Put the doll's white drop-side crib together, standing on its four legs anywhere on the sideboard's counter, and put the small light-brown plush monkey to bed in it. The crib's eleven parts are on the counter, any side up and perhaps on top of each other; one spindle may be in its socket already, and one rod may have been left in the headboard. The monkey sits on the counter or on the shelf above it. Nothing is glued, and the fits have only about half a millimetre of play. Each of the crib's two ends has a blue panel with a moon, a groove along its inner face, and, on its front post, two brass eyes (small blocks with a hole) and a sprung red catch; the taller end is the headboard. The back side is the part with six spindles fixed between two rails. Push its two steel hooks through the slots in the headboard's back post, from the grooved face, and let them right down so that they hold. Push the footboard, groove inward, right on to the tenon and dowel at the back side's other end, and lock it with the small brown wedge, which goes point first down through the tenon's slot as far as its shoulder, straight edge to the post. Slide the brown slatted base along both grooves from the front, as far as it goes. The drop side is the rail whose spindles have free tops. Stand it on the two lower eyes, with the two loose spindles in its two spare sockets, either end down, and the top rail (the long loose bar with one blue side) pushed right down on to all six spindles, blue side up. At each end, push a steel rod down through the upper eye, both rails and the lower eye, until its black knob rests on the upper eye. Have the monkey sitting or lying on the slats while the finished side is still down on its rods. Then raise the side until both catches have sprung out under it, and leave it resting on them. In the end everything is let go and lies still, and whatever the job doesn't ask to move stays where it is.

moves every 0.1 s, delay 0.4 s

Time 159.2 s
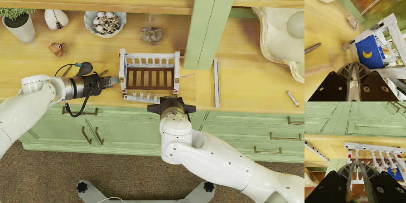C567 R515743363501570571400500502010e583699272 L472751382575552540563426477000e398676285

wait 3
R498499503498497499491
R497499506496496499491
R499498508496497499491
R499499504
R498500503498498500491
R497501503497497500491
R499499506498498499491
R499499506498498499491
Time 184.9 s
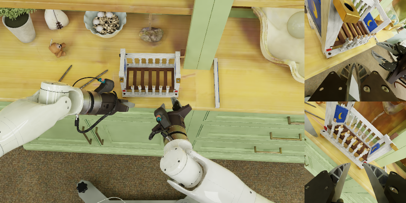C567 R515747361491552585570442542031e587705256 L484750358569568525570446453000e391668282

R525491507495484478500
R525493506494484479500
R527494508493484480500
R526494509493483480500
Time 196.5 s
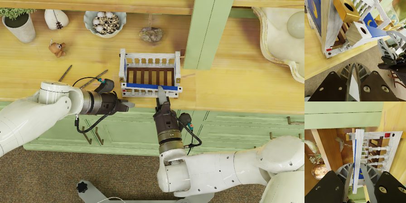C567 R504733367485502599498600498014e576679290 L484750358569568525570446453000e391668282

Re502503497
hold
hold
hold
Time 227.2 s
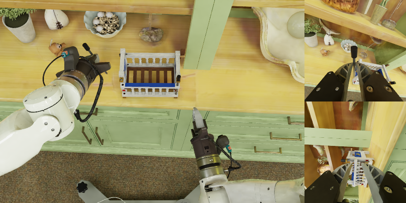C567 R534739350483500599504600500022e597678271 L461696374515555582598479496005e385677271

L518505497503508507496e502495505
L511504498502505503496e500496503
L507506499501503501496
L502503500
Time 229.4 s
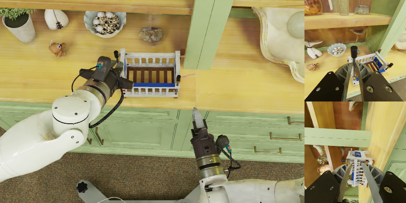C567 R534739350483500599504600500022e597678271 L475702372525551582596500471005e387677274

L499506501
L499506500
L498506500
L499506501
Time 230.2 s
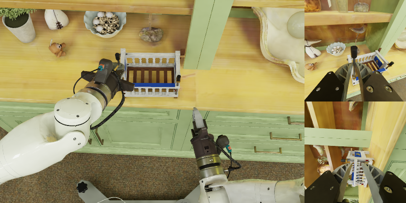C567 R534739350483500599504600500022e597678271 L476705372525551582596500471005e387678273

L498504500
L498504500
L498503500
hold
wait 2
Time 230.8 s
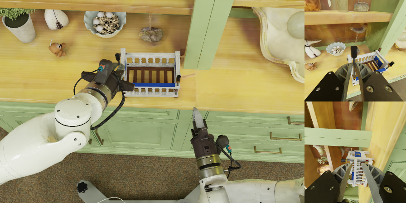C567 R534739350483500599504600500022e597678271 L476706372525551582596500471005e387679273

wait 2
L500501500
L500503500
L500514500
L500525500
L499522499
L500513499
L500507500
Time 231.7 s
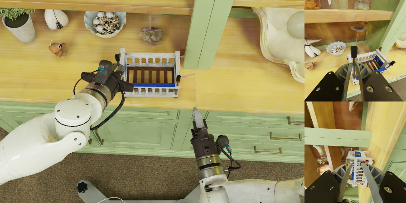C567 R534739350483500599504600500022e597678271 L475707372525550583596500471005e387679273

L500508500
L500515500
L500521500
L500522499
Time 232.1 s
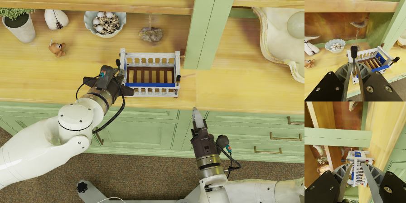C567 R534739350483500599504600500022e597678271 L475714372525551582596500471005e387681272

L501513499
L501510500
L501510500
L501511499
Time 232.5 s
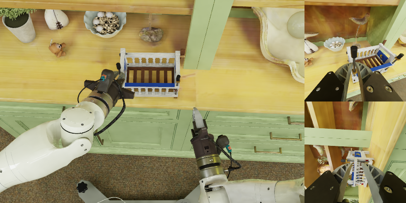C567 R534739350483500599504600500022e597678271 L475720372525551582596500471005e387682271

L502509500
L502508500
L501507500
L501506500
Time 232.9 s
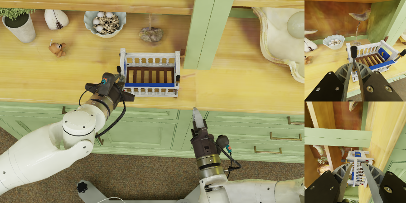C567 R534739350483500599504600500022e597678271 L475724372525551582596500471005e388684270

L501506500
L502505500
L502503500
L501501499
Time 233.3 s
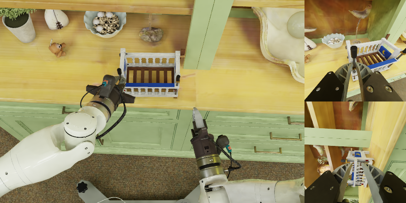C567 R534739350483500599504600500022e597678271 L475727372525551582596500471005e388685270

hold
hold
hold
hold
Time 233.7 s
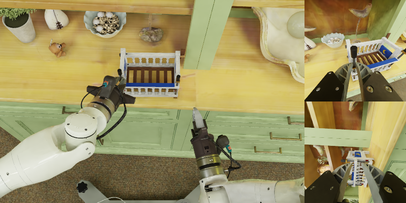C567 R534739350483500599504600500022e597678271 L475728372525551583596500471005e388685270

L501505500
L500509501
L500511500
L499514498
L499516497
L499518497497500502496
L499521496496500502496
L498524495496500502496
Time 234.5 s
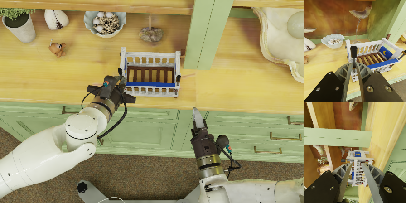C567 R534739350483500599504600500022e597678271 L475728373525548584596500471005e389686270

L497526494496500502496
L497528493495500502496
L497529492495500502496
L497531491495501502496
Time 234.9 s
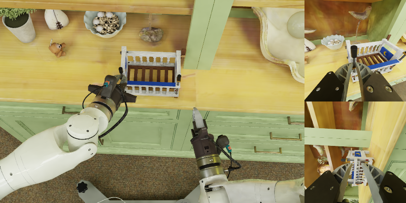C567 R534739350483500599504600500022e597678271 L476728375525547585596501471005e389686270

L496533490494501502496
L496534490493500502496
L496534489493500503496
L496534489493500503496
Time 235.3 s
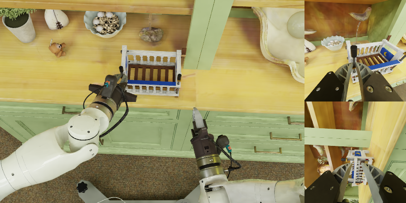C567 R534739350483500599504600500022e597678271 L476728375525545586596501471005e390687271

L496533489493500503496
L496533489493500503496
L496533489493500503496
L495533489493500503496
L495533488493501503496
L495533488493501503496
L495533488492500502496
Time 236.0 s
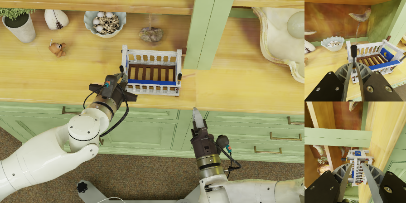C567 R534739350483500599504600500022e597678271 L476728376525544586596501472005e390687270

L495533488492500502496
L495533488492500503496
L495533488492500503496
L495533488492500503496
L500500500500500500496
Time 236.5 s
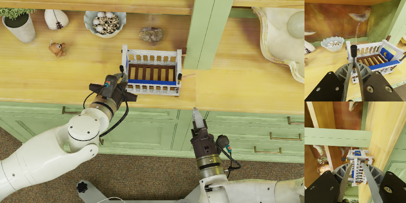C567 R534739350483500599504600500022e597678271 L476728376526544586596501471005e390687270

hold
L500499499
hold
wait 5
L501498504498500502496
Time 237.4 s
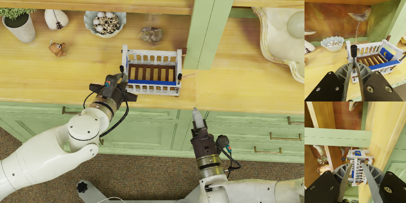C567 R534739350483500599504600500022e597678271 L476728376526545586596501471005e390687271

L502495508496500503496
L503497507
L502499505
L501502503
L501503503
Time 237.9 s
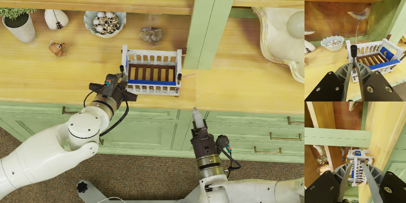C567 R534739350483500599504600500022e597678271 L477728376524549584596502471005e390686272

L500503501
L500503499
L501503498
L501503498
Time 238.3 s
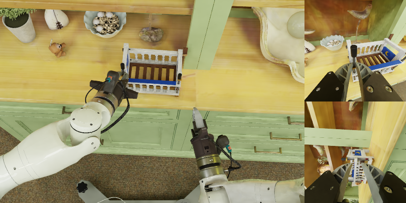C567 R534739350483500599504600500022e597678271 L477728378524549584596502471005e391686273

L502503499
L502503499
L502505499
L501507499
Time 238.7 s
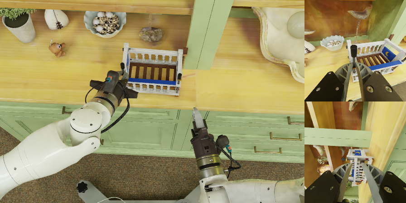C567 R534739350483500599504600500022e597678271 L477728378524548584596502471005e391686273

L501509499
L501511499498500501496
L501511498
L500511498
L500511497
L500511497
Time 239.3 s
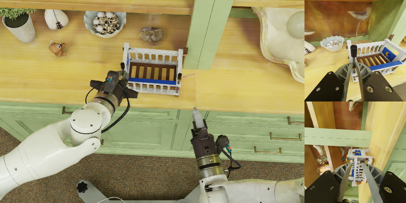C567 R534739350483500599504600500022e597678271 L477728378524548585596502472005e391686273

L500511497
L500511497
L500511497
L500511497
L500511497
L500511497
L500511497
L500511497
L500511497
L500507500499500500496
L501503502500500500496
L502500504501500501496
L502496506502500501496
L502499504
L501502503
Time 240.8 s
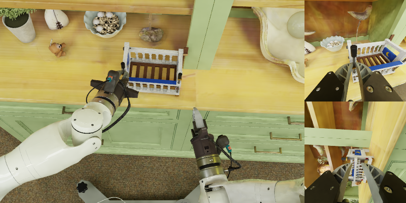C567 R534739350483500599504600500022e597678271 L477728379524547585596503472005e392687274

L501503503
L501505502
L500505500
L500504499
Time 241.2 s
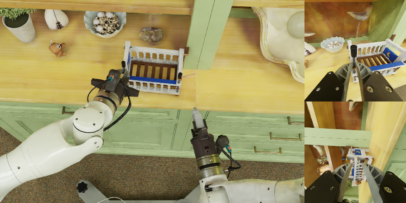C567 R534739350483500599504600500022e597678271 L477728380523547585596504472005e393687274

L501504498
L501504497
L502504498
L502504499
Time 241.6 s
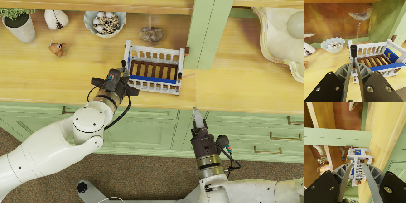C567 R534739350483500599504600500022e597678271 L477728381523546586596504472005e393687274

L502506499
L501509499
L501511498
L501513498498501500496
L501513497
L500512497497500501496
L500512497497500501496
L500512497497500500496
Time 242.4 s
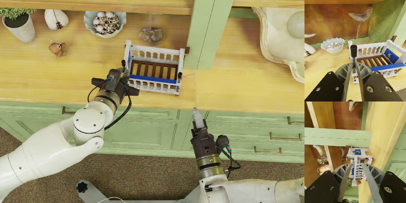C567 R534739350483500599504600500022e597678271 L477728381523544586596504472005e393687274

L500512496
L500512496
L500512497
L500512497
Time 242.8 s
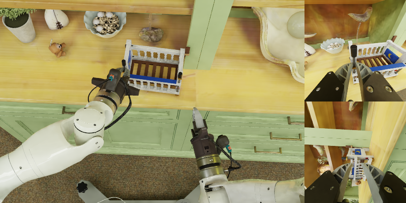C567 R534739350483500599504600500022e597678271 L478728381523545586596504472005e393688274

L500512496
L500512496
L500512496
L500512496
L500512496
L501508499498501500496
L501504502499500500496
L502500504500500499496
L502497506501500499496
L502499505
L502502503
L502504502
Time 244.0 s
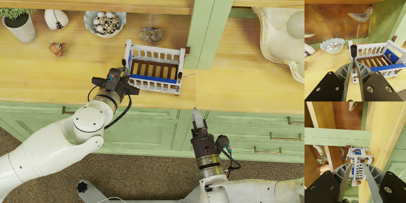C567 R534739350483500599504600500022e597678271 L478728382523545586596504472005e393688275

L501505501
L501505500
L500505498
L501505497
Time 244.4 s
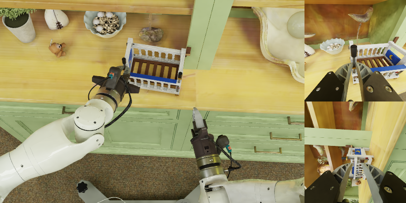C567 R534739350483500599504600500022e597678271 L478728383524544587596503472005e394688275

L502505497
L502505498
L503505499
L502507498
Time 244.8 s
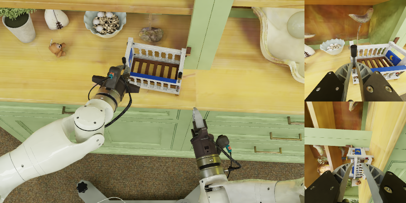C567 R534739350483500599504600500022e597678271 L478728383524543587596503472005e394688275

L502509498
L502511498498500500496
L501514498
L501513497497501500496
L502513496497501500496
L502513496497501501496
L502513496497501501496
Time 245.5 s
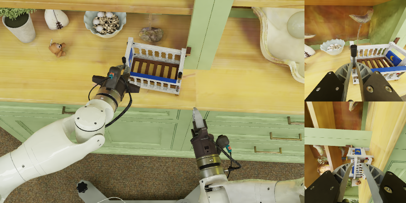C567 R534739350483500599504600500022e597678271 L478728384523542588596503473005e394688275

L502513496497501501496
L502513496497501500496
L502513496497501500496
L502513496497501500496
L502513495497501501496
L502513495497501501496
L502513495
L502513495
L502513495
L501509496
L501505497498500500496
L500502498
L500499499500500500496
hold
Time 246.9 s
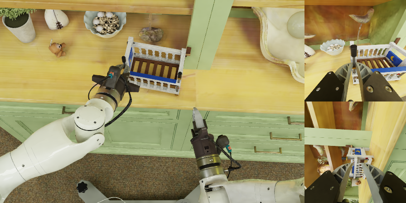C567 R534739350483500599504600500022e597678271 L478728384523543587596503473005e394688275

hold
hold
hold
L500500499500500500514
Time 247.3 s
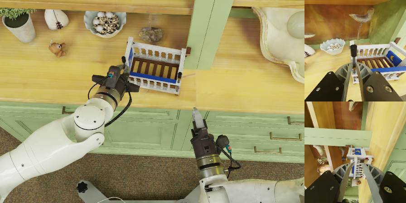C567 R534739350483500599504600500022e597678271 L478728384523543587596503473005e394688275

L500500500500500500505
hold
hold
hold
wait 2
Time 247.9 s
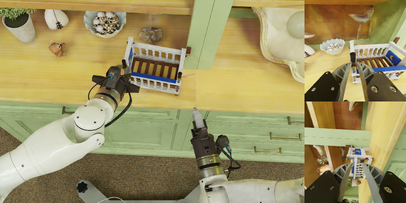C567 R534739350483500599504600500022e597678271 L478728384523543587596503473010e394688275

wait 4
L500500500500500500514
L500500500500500500514
L501499499500500500508
L501499499
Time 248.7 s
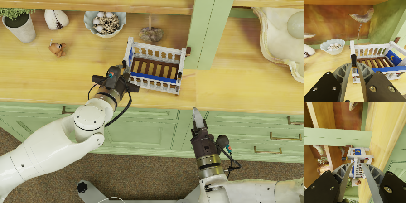C567 R534739350483500599504600500022e597678271 L477728384523543587596503473010e394688275

hold
hold
hold
hold
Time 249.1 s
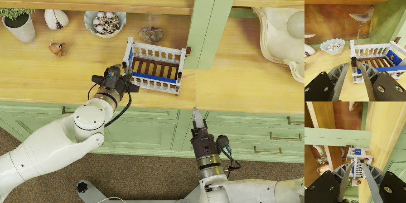C567 R534739350483500599504600500022e597678271 L477728384523544587596503473023e394688275

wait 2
L499498496
L497496491
L495492488
L494489488
L494486489
L494485488
L495490494
